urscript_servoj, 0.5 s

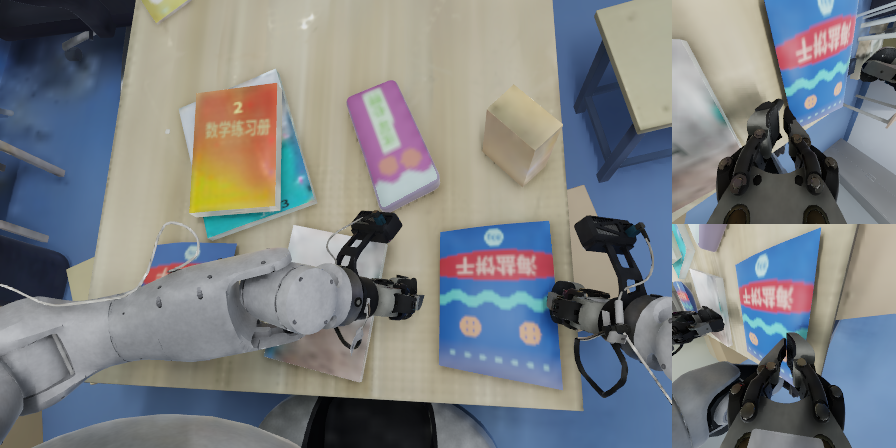R joints -54 -5 16 -105 16 -6 24, 294 -297 61, 27 54 -80, 9 -84 -53, 0. L joints 48 -72 -12 -96 -1 45 -29, 278 -109 60, 11 -54 -84, -16 -84 52, 0. Camera 190 -177 869, 23 23 -94, 10 -97 -22
servoj([-0.9421, -0.0852, 0.2827, -1.8360, 0.2844, -0.1027, 0.4262]) # right
rq_move(255) # right
servoj([0.8390, -1.2602, -0.2140, -1.6758, -0.0221, 0.7861, -0.5095]) # left
rq_move(255) # left

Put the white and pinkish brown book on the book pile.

servoj([-0.9611, -0.2925, 0.2520, -2.1175, 0.2373, 0.3732, 0.2641]) # right
servoj([0.9196, -0.8267, -0.3355, -1.9022, -0.0239, 0.5556, -0.6096]) # left
